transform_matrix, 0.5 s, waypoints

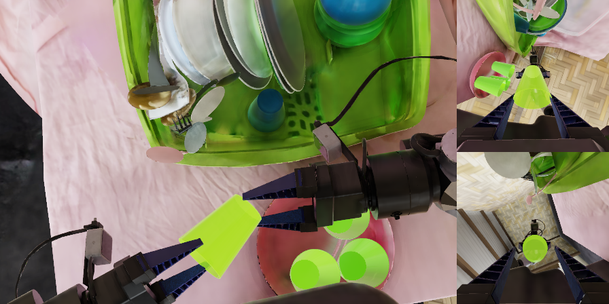R 238 -46 202, 12 98 -13, -37 -7 -93, 83. L 191 37 214, 34 -94 -6, 36 7 93, 76. Camera 182 1 974, 18 -4 -98, -21 -98 0
right matrix: 0.922 -0.368 0.122 0.238 -0.160 -0.072 0.985 -0.046 -0.354 -0.927 -0.125 0.202; gripper: 0.083
left matrix: 0.869 0.362 0.336 0.191 0.334 0.070 -0.940 0.037 -0.364 0.929 -0.060 0.214; gripper: 0.076

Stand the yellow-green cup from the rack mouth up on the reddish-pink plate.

right matrix: 0.957 -0.277 0.082 0.232 -0.165 -0.292 0.942 -0.121 -0.236 -0.915 -0.326 0.200; gripper: 0.084
left matrix: 0.819 0.490 0.300 0.195 0.361 -0.032 -0.932 0.051 -0.447 0.871 -0.203 0.211; gripper: 0.036
